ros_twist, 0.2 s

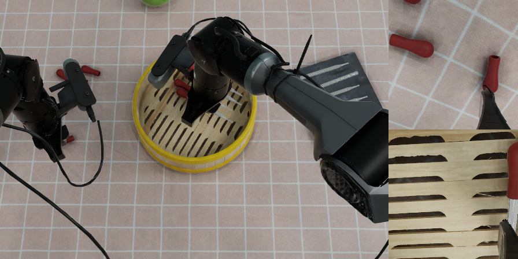R 339 -8 46, 3 6 -100, 83 -56 0, 12. L 286 253 56, -1 0 -100, -92 -40 1, 29. Camera -14 6 865, 35 1 -94, -3 -100 -2

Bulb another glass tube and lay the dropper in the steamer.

right_twist: {linear: {x: -0.001, y: -0.007, z: 0.051}, angular: {x: 0.08, y: -0.08, z: 0.00}}
right_gripper: {position: 0.012}
left_twist: {linear: {x: 0.000, y: 0.003, z: 0.001}, angular: {x: 0.00, y: 0.00, z: 0.00}}
left_gripper: {position: 0.030}
